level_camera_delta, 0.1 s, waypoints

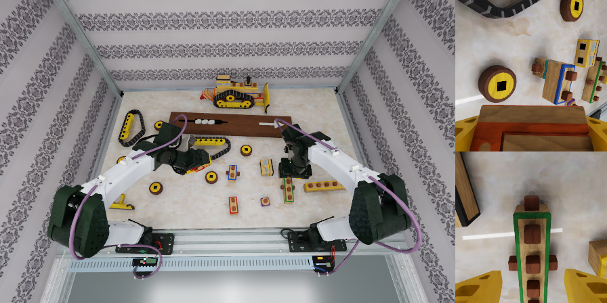R 231 776 329, 0 100 1, 100 0 -5, 46. L -106 730 356, 63 76 15, 76 -64 7, 63. Camera 848, -1 87 49, 100 1 0

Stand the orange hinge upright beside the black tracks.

R501500499501501500499 L477506507475474503459
